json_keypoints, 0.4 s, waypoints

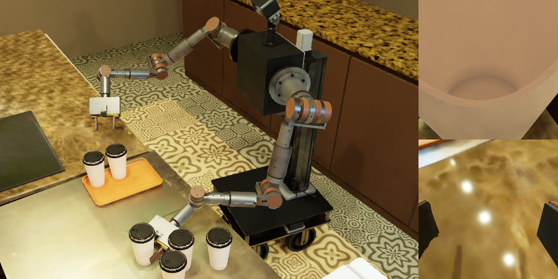R 807 -233 94, 23 66 -71, 95 -32 1, 72. L 832 544 24, 86 47 -19, 47 -88 0, 72. Base. Camera 1062 1734 1338, -31 -77 -56, -93 37 0
{"right": {"points": [779.8, -312.5, 179.6, 763.7, -218.2, 93.8, 850.6, -247.4, 94.5]}, "left": {"points": [728.3, 488.5, 46.7, 853.8, 503.9, 23.9, 810.3, 584.7, 23.9]}, "base": [0.0, 0.0, 0.000]}

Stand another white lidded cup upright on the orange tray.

{"right": {"points": [780.2, -312.8, 179.7, 764.0, -218.4, 94.0, 851.2, -247.7, 94.6]}, "left": {"points": [729.1, 488.7, 47.7, 852.8, 507.3, 24.1, 812.3, 582.3, 24.8]}, "base": [0.1, 0.0, 0.001]}
